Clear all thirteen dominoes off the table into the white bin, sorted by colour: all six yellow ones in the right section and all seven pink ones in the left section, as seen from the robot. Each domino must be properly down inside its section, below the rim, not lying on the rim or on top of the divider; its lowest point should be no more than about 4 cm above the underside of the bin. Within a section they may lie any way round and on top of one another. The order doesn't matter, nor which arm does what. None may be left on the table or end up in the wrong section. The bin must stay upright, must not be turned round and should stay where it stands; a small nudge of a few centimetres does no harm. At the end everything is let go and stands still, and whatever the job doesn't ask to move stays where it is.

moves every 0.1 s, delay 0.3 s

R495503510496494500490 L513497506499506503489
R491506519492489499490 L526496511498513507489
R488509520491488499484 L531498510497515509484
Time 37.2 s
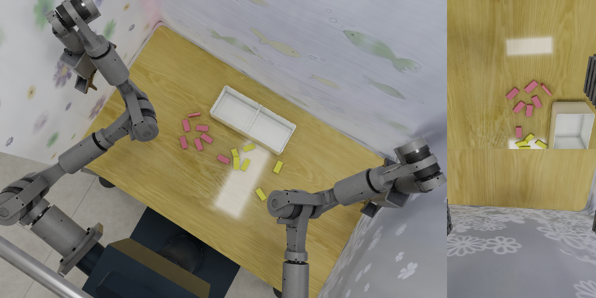C582 R598765262501600501546499589082e549735251 L416766342498600502550499587082e447743312

R487511519491487499493 L531501510497514509493
R486513518491487500487 L532505508496514508488
R484515517491488501492 L532508506496514508491
R483518515491488501486 L531512504496515508486
R483520514491487501492 L530515503495515508492
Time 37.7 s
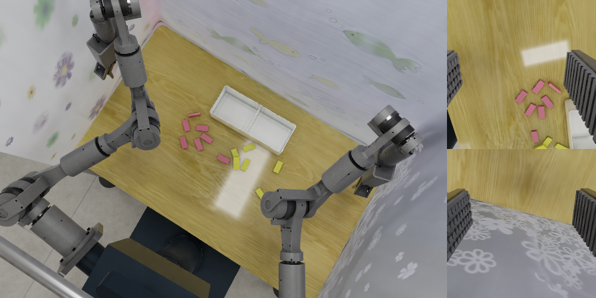C582 R591772274503599485523514596056e545735251 L433766349483599499570512570056e451741306

R482522511490487501486 L529519501495514508486e501511500
R482523509490488501493 L528522500495513508492e499513502
R482525507491488502492 L524526500494513509492
R481527505491488503500 L523529497494514508500
R481529502490488503500 L521532495493514508500
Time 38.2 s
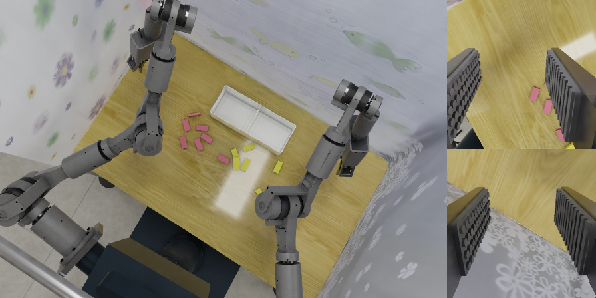C582 R581782281505595471502529596036e542736251 L448773351472596498583525550035e453742303

R482529499490488503500 L519534493493513508500
R491516498494494502500 L510521495496507505500
R499503499 L501506498e497506504
R502499500 L499502498e498505503
L498501500
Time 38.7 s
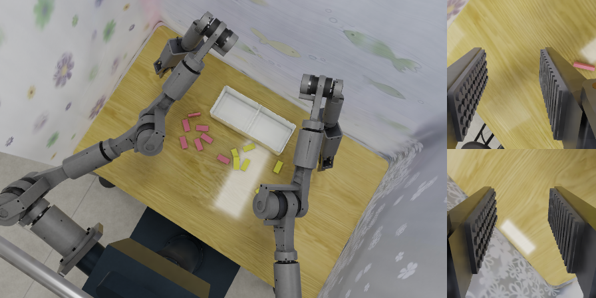C582 R571797282507590457482543588033e541737251 L459789349460592495588539526033e454746303

L500502499
L499502499
hold
hold
hold
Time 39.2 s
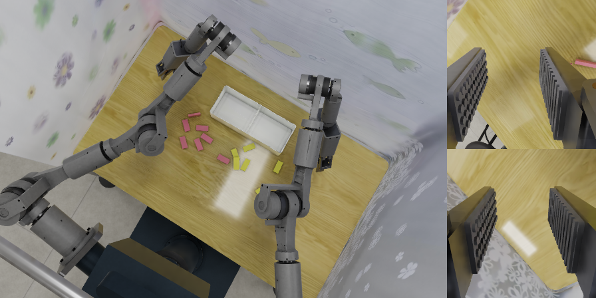C582 R572796282507590457482543588033e542737251 L458788349460591495588540527033e453747303

hold
L502500501501501500500e500500500
L508500505501505500500e500498500
L515501509502509500500e499494501
L521503510503512500500e499494501
L526505510502515500500e499492501
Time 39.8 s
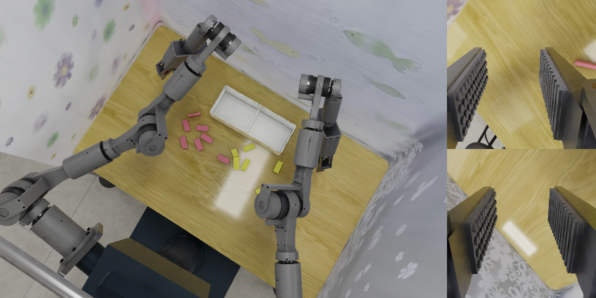C582 R572796282507590457482543588033e542737251 L459789350459591497588540525033e453747303

L527508508501516500500e498490502
L524512504500515501500e498490502
L519516500498513502500e497488502
L514520496496510502500e497486502
L507523493495507502500e497486501
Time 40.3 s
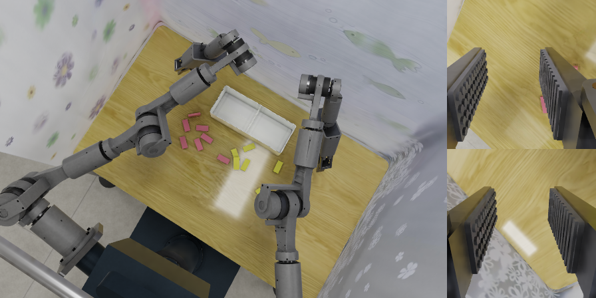C582 R572796282507590457482543588033e542737251 L474794354461591510592539500033e453742304

L500524491494505503500e498487500
L492522494496501504500e497487501
L490519492495499503500e496489504
L493517490494498501500e497491503
L494512492495498500500e499492499
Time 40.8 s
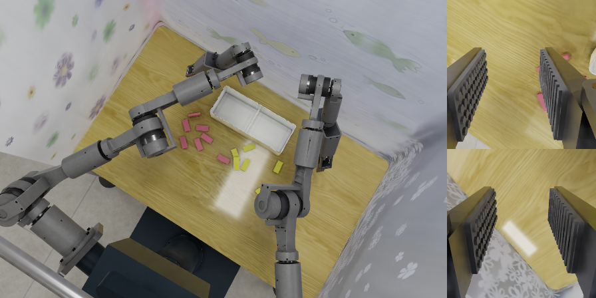C582 R572796282507590457482543588033e542737251 L477807349458591505589542484033e451736304

L496507496e501492496
L497501500e501495496
hold
hold
hold
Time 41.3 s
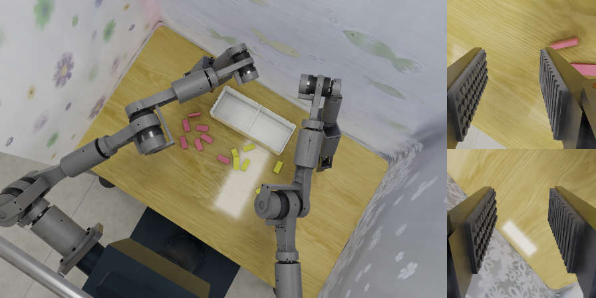C582 R572796282507590457482543588033e542737251 L474812347458591499590541484033e450734305

hold
R499501502500498500500e498501500
R497504508501495500500e498499500
R494508515502491501500e498495500
R489511519503487501500e498492499
R485515519502486501500e496490499
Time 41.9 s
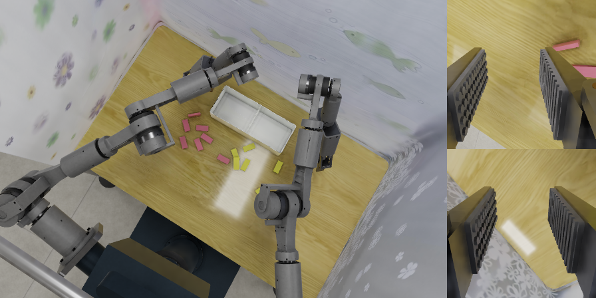C582 R571798285509591459477542588033e542735251 L474812347458591499590541484033e450733305

R479519516501486504500e500488499
R479523508499487505500e499490499
R479525503499490505500e499488499
R483526495498492505500e499484498
R488525488498496504500e498485497
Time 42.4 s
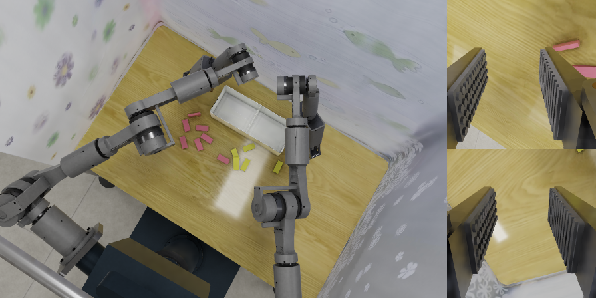C582 R561808293512593465453536580033e541730250 L474812347458591499590541484033e450733305

R491523485498500504500e497487498
R495519484498502503500e497491498
R498516486498503502500e498493498
R499511488499503502500e499494499
R500506493e499495499
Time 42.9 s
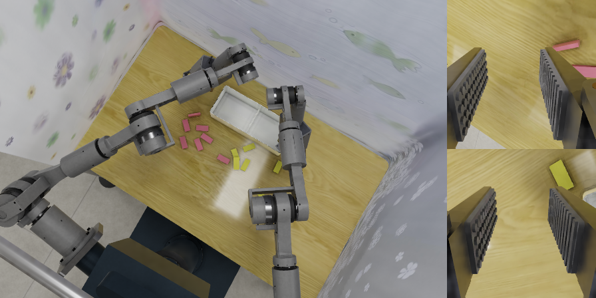C582 R555820288506593463447535578033e540724249 L474812347458591499590541484033e450733305

R501501497e499498500
hold
hold
hold
hold
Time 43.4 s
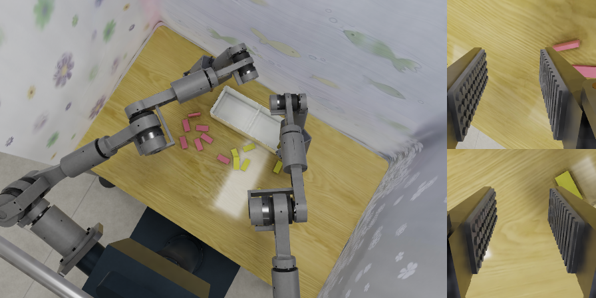C582 R554823284503592462449535579033e539719248 L474812347458591499590541484033e449726302

R498511501505492504500 L496516490502494494500
R496522503511485507500 L491531479505488487500
R495529502515479507500 L480543467505483482500e480415474
R494534503517474507500 L481550464506480478500e479435478
R493536500515476505500 L478554462504480480500e485462487
R494537500515478504500e511490496 L479556466502483483500
R497534498509486502500e514502501 L487550479501490490500
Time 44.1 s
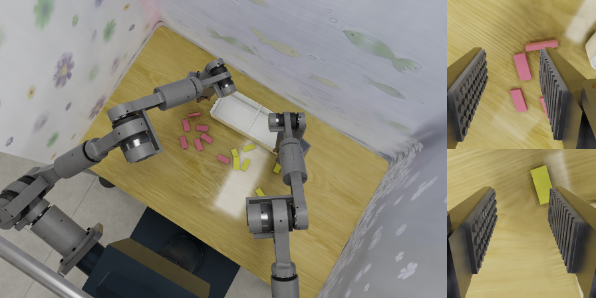C582 R552837287502599484422511562033e539711245 L472830337483599500598517507033e447709297

R497530496503493501500 L491545489500495496500
R498520499502497501500 L496529495500497498500
R499512498 L497516497
R500505499 L500506499e499504506
Le497500506
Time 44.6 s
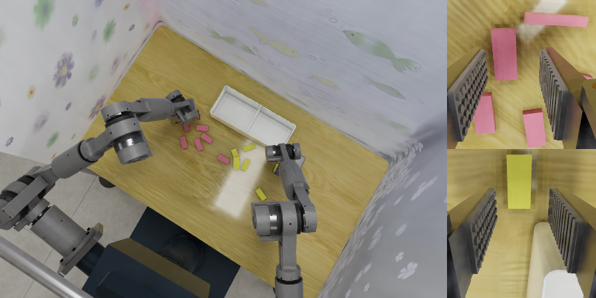C582 R551853287500600500410499543033e541710244 L466855327501600501597499525033e445705297

hold
hold
hold
R501506499 L499504500
R501511499 L498508499499499500500
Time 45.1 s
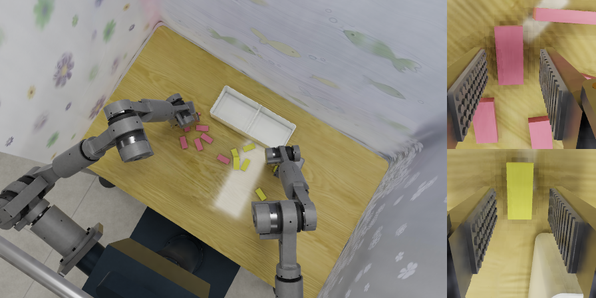C582 R550854287499600501410499543033e541712245 L466856326501600501597499525033e446708298

R501513498 L497510499
R501514498499500499500 L498510499500499501500
R500511499 L499508499
R499508499e506505502 L500507500e499505506
R500505500e509503501 L500505500e497503508
R500503500 L500504498
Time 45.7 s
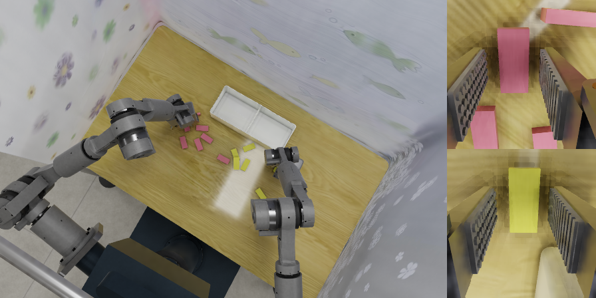C582 R551860287500600500410500543033e542716247 L465861326500600500596500526033e446711300

R500502500500500500492 L499502500499500500492
R500501500500500500492 L499501500499500500492
R500500500500500500489 L500501500500500500488
R500500499500500500495 L500501500500500500495
R500500500500500500490 L500500500500500500490
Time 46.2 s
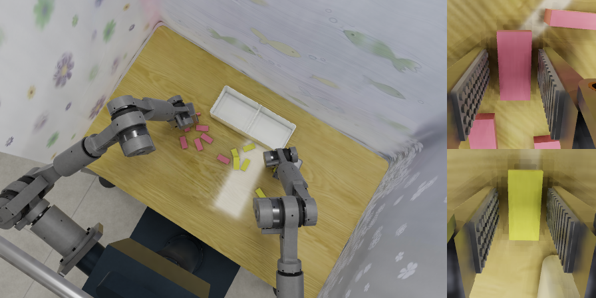C582 R550862287500600500410500543024e543717247 L465862326500600499596500527024e446712302

R501500500500500500494e508500500 L500500499500500500493
R500500500500500500494e508499500 L500500499500500500495
R499500500500500500495 L500499500500500500495
R500500500500500500505 L500500500500500500495
L500501500500500500505
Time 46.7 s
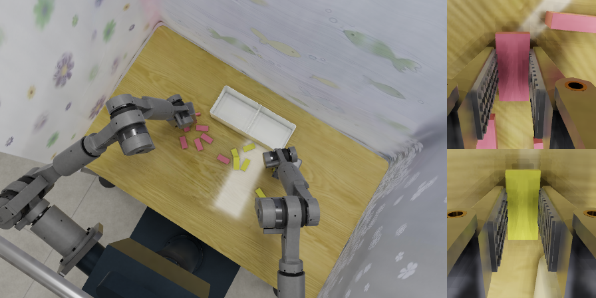C582 R551861287500600500410500543019e544717247 L465862326500600500596500528019e445712302

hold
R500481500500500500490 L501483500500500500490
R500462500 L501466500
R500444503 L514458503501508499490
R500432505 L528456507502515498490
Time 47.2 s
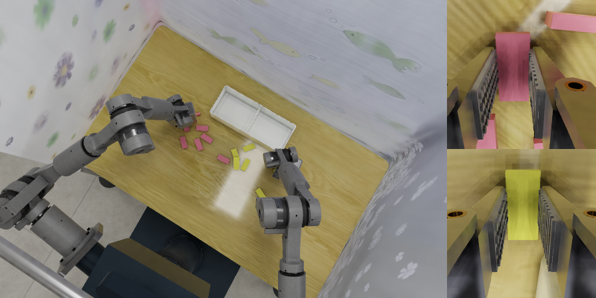C582 R551857286501600499410501543019e545711244 L465858325500600499596501527018e444708301

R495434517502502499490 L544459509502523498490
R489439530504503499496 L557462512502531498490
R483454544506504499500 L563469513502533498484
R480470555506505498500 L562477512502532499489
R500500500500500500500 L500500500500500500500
